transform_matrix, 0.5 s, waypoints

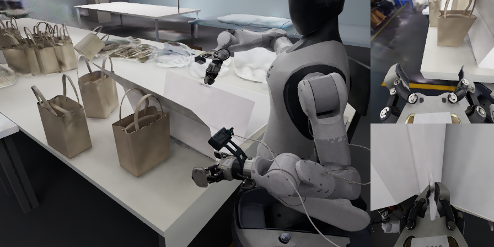R 414 -289 242, 40 27 -88, -45 -78 -44, 8. L 347 443 267, 88 -37 -29, -39 -92 -1, 126. Camera 289 1051 769, 15 -85 -51, -98 -18 0
right matrix: 0.797 -0.449 0.403 0.414 -0.571 -0.776 0.266 -0.289 0.194 -0.443 -0.876 0.242; gripper: 0.008
left matrix: 0.259 -0.393 0.882 0.347 -0.122 -0.919 -0.374 0.443 0.958 -0.011 -0.286 0.267; gripper: 0.126

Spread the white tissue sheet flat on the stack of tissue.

right matrix: 0.806 -0.458 0.375 0.360 -0.558 -0.800 0.223 -0.379 0.198 -0.389 -0.900 0.239; gripper: 0.000
